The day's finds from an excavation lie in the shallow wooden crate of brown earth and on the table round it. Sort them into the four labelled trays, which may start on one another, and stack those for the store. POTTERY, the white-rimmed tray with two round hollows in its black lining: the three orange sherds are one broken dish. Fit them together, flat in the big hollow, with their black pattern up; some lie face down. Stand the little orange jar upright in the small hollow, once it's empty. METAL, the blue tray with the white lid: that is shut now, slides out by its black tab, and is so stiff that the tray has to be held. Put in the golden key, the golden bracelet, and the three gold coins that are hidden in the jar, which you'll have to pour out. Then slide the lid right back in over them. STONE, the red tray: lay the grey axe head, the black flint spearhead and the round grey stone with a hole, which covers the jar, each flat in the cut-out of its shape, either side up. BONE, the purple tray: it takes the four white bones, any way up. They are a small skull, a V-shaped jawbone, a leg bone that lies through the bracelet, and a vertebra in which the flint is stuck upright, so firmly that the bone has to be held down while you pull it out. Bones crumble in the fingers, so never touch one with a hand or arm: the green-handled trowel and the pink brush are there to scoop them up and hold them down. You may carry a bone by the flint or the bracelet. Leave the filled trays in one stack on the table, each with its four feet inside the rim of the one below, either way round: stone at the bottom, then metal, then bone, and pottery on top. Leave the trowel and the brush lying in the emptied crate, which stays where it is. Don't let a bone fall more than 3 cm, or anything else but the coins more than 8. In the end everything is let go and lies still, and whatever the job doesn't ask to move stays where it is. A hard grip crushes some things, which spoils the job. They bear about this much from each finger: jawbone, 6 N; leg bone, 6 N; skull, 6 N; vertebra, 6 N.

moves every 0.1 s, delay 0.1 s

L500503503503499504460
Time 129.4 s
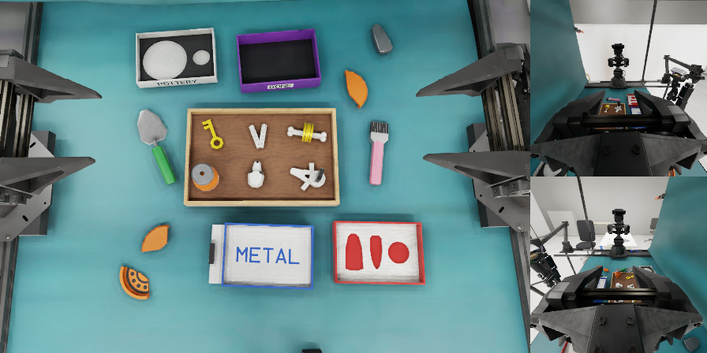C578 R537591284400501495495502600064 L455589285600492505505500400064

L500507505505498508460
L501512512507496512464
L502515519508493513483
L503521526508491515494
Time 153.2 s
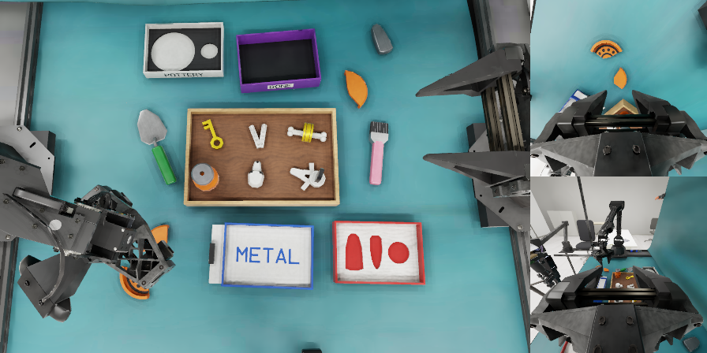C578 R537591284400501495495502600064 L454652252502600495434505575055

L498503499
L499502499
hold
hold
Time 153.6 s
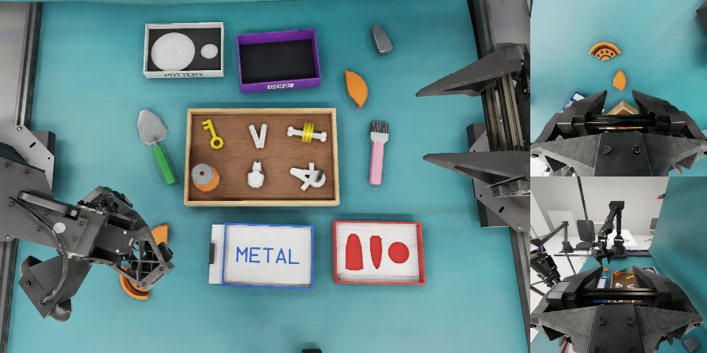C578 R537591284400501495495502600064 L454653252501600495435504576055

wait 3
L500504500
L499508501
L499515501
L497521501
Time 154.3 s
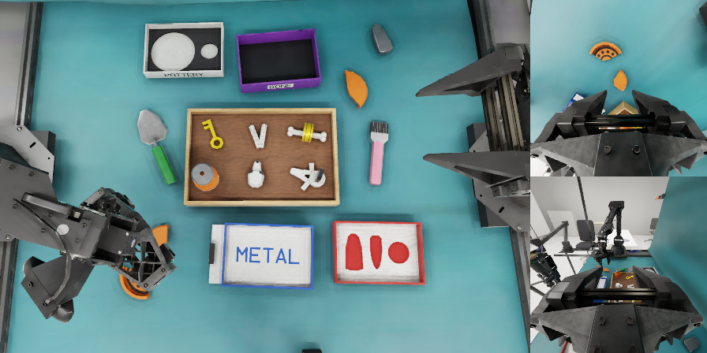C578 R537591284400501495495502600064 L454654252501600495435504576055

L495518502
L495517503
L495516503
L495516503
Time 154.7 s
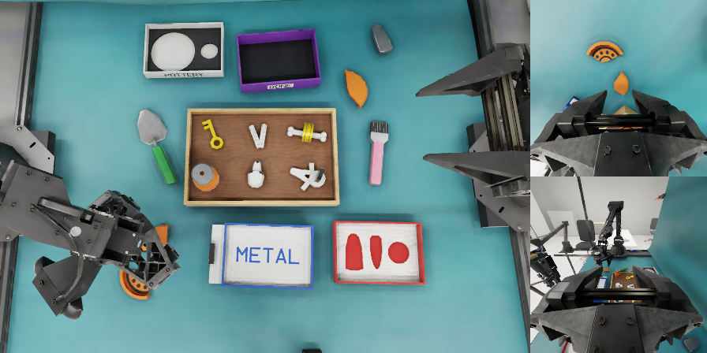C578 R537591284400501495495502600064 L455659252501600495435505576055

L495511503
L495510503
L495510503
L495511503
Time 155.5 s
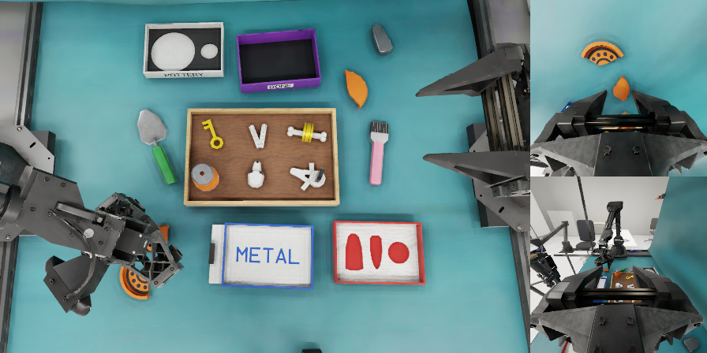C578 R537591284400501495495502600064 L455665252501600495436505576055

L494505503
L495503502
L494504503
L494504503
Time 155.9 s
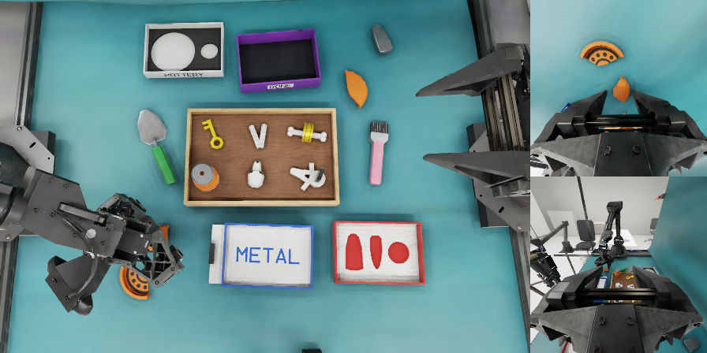C578 R537591284400501495495502600064 L454666252501600495436505576055

L496502502
L498501501
hold
hold
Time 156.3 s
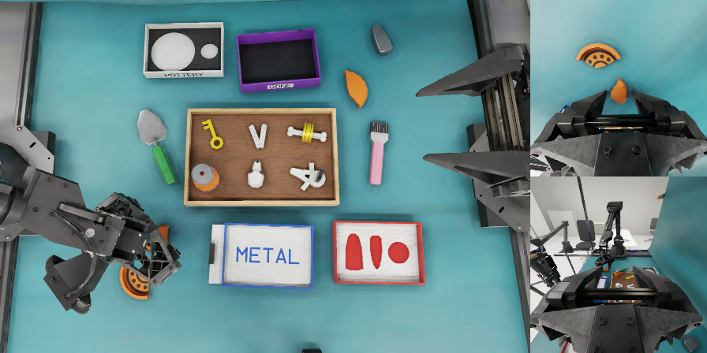C578 R537591284400501495495502600064 L453667252500600495436504576055

hold
L501499501500499499460
L501499500500499499460
L500499500500499500460
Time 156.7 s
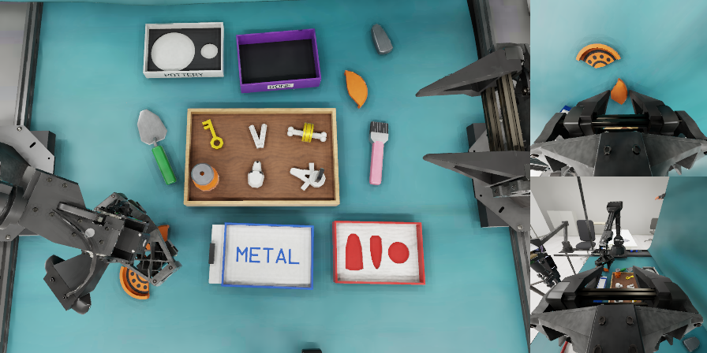C578 R537591284400501495495502600064 L453667252501600495435504576038

L501499500500499500466
L500499501500500500466
L501499501500499500466
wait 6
R499502500498500500460 L501496500
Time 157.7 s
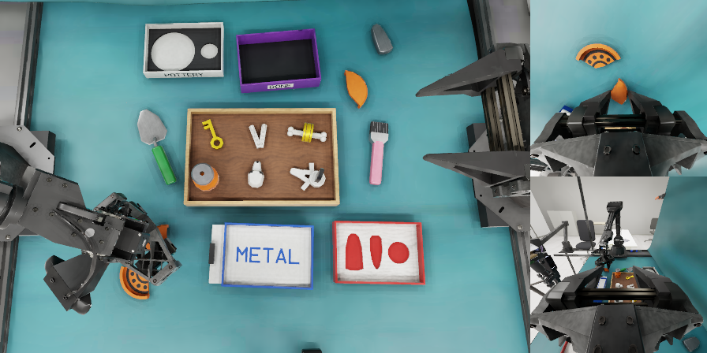C578 R537591284400501495495502600064 L453667252500600495435504576035

R497502499496501500460 L502493500
R493508499491502500468 L505486502499500496490
R490512497486502501487 L509480502499500492490
R487518497481503501500 L514477506499499487490
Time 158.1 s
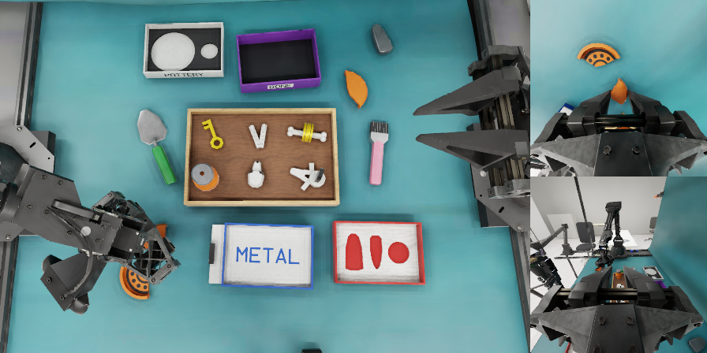C578 R535592284400500496497508600021 L454664253502600495434505575035

R485521498479504500500 L516477508498499484490
R485521498479504501500 L519479511498498481490
R485521499478504501500 L521480513499498479490
R485521498479504502500 L520482512496497478490
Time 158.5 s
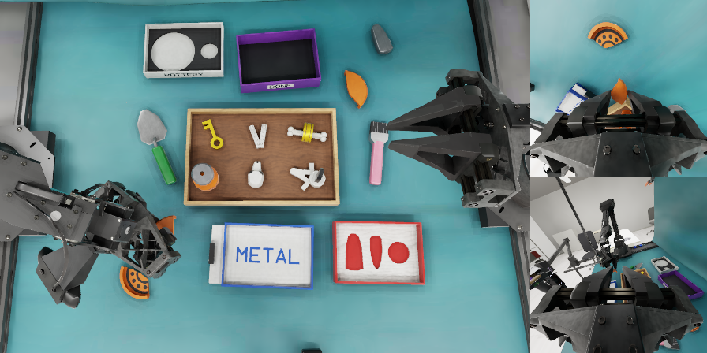C578 R529598284400499501501533594019 L460656256522597494435519574035

R485521498480503502500 L520482511492497478490
R486521497480503503500 L520482511491497478490
R486520498480503503500 L520482512492496477490
R486519497480503503500 L521481511494496476490
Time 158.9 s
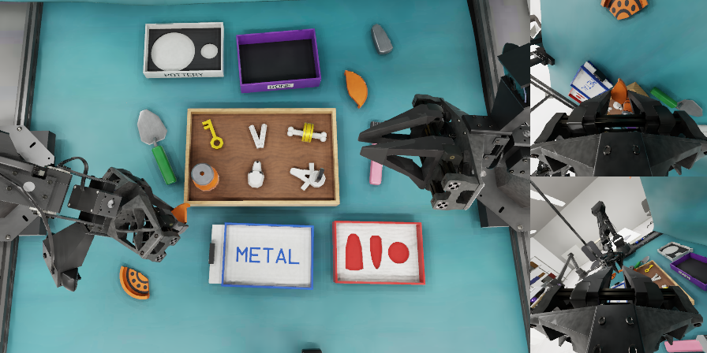C578 R524606283400498507505558582019 L467648260547587487441542569035

R486517496480503504500 L522481511496496476490
R484514496480503505500 L522480513499495476490
R484514496480503506500 L522479515501495476490
R484514496481503506500 L523478514505494477490
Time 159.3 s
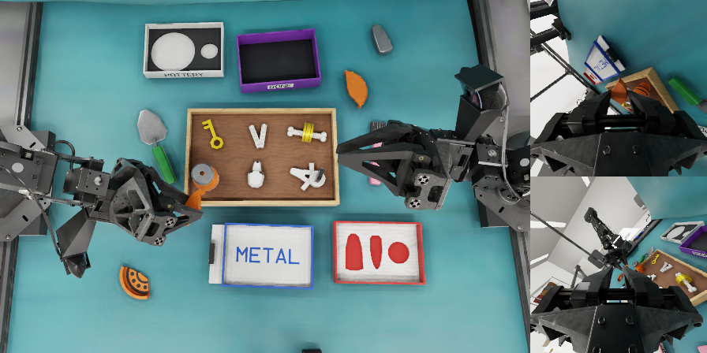C578 R518614283401497513506578563019 L474641264570570486453560564035

R484514497481503506500 L523478514506493477490
R485514496480503506500 L523479514507491479490
R485513496480503506500 L522481512509491480490
R486512496483502506500 L521482511511491482490
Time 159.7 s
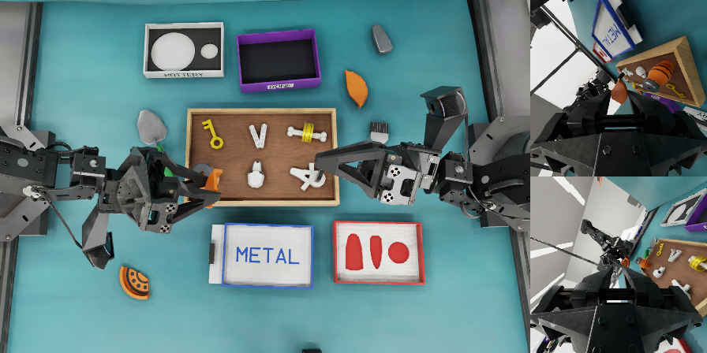C578 R512622282402495520503593537019 L483631271589546500466566567035

R488510497485502505500 L521481511513491483490
R492506498489502504500 L522480511510492482490
R495502497493501503500 L523479512507493480490
R498499497497500502500 L516484506504496485490
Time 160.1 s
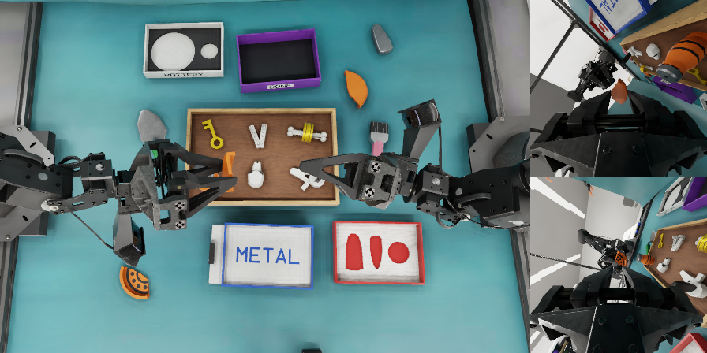C578 R508625281403495523500597523019 L489626275595529513471564571035

R499496498 L515485505503497486490
R500496498 L515486506503497487490
R501495498 L515485507503497486490
R501496498 L511489505503497490490
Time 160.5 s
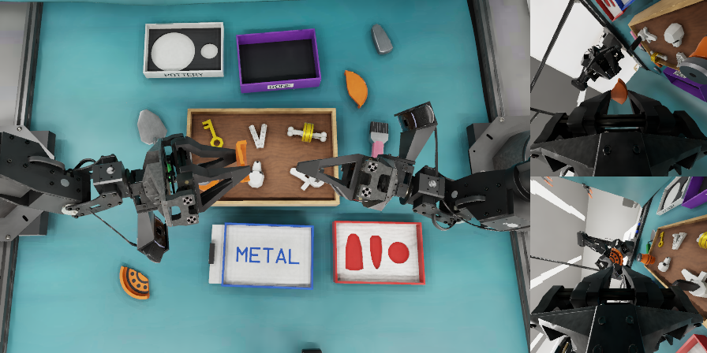C578 R508626281403494524500598521019 L493621277597513518478565573035

R501496498 L509490503502498492490
R501496499 L509490503502498492490
R501496498 L508491503502499492490
R501496499 L508491503502499492490
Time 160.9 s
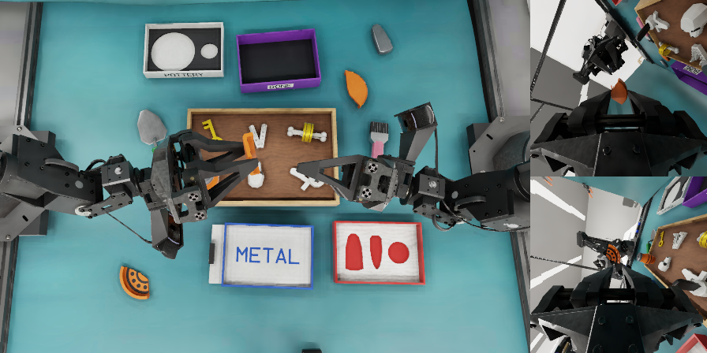C578 R508626281403494524499598521019 L496619279598504521482565574035

R501497500 L507491503501498493490
L507491502501499493490
L507492502501499494490
L505494501501499495490
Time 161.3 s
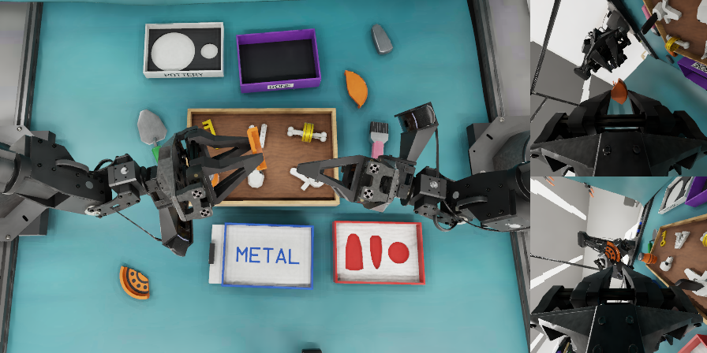C578 R508625281403493523498598521019 L497617280597498523484565574035

L503495500501499497490
L502497499
L502497499
L502497498
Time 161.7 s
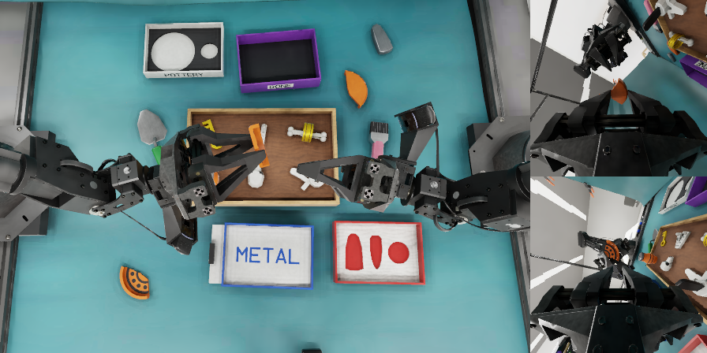C578 R508625280403493523498598521019 L498616281597496524485565574035

L502496499
L502497498
L501499498
hold
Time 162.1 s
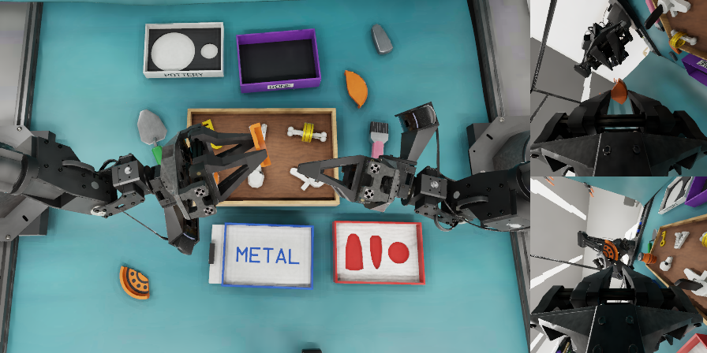C578 R508625281403493523499598521019 L498615281597494524485565575035

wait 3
R497499502
R494498504
R490498507499500500500
R485496508
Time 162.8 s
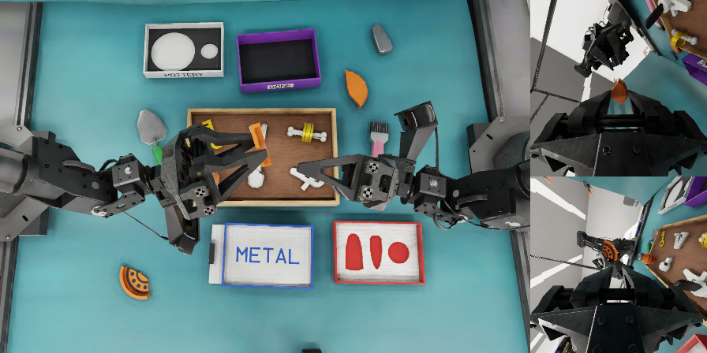C578 R508625281403494523499598522019 L498615281597494524485565575035

R482494509498501502500
R482495507
R486498504
R488500504
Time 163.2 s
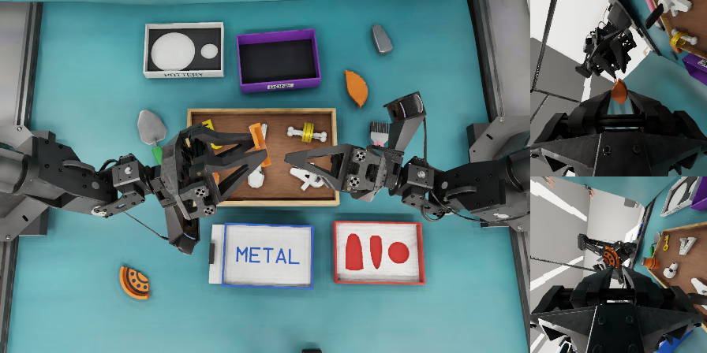C578 R503623284403493524498598521019 L498615281597494524485565575034

R488501502
R489501503
R488502502
R488501503
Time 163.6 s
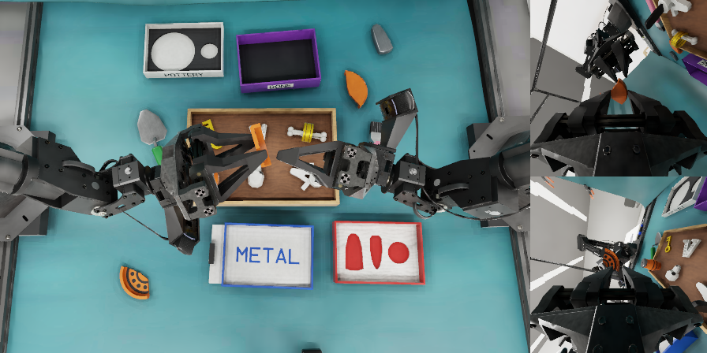C578 R501623285403493524498598521019 L498615281597494524485565575034

R489501502
R491501501
R492501501
R493501502
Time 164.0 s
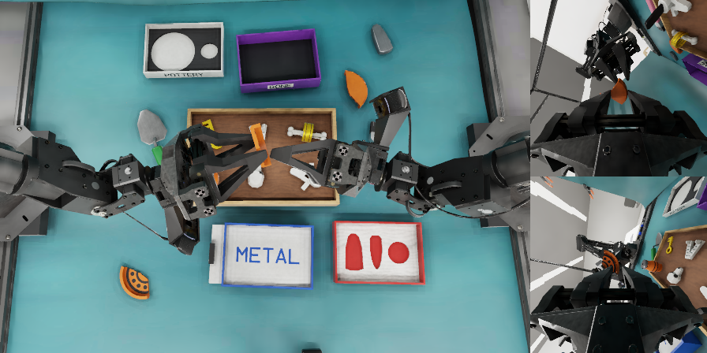C578 R498623285403493524498598521019 L498615280597494524485565575035

R494502501
R495502501
R496501500
R496502500
R495500500
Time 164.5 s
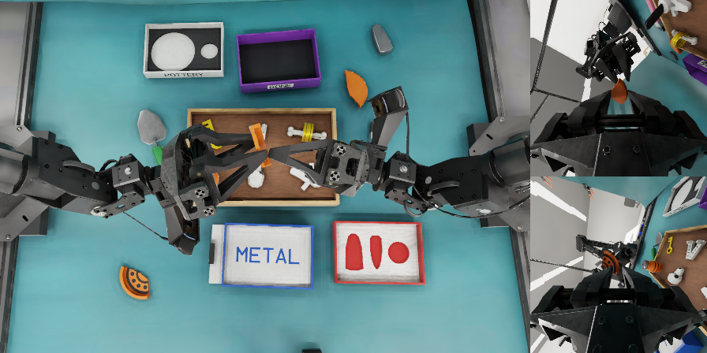C578 R498623285403493524498598521019 L498615280597494524485565575035

R497501501
R498500501
hold
hold
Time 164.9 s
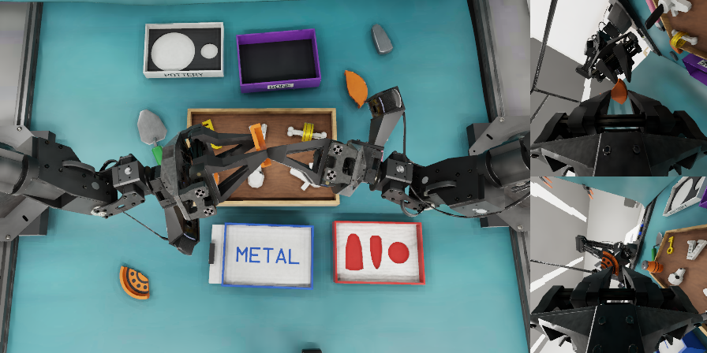C578 R497623286403493524498598520019 L498615280597494524485565575035

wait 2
R500500500500500500482
R500500500500500500482
R500501501500500500493
hold
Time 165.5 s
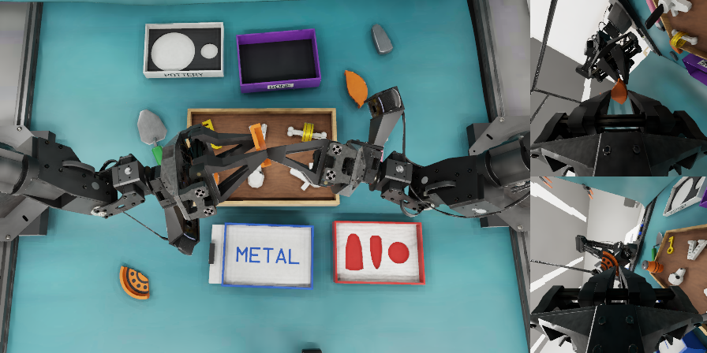C578 R497623286403493524498598520005 L498615280597494524485565575035

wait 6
L501499500499501499516
L501499500500501500516
L501500499500501500514
L499501502
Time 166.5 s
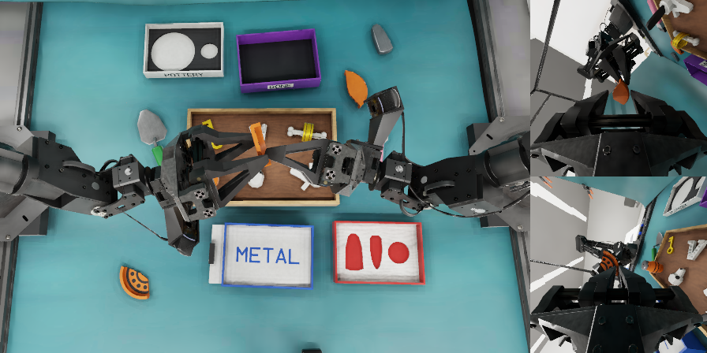C578 R497623286403493524498598520005 L499615280597494523487565575048

L496500500
R501500499 L493500499
R503500499 L484501494
R505501499500500498497 L477501491500501501500
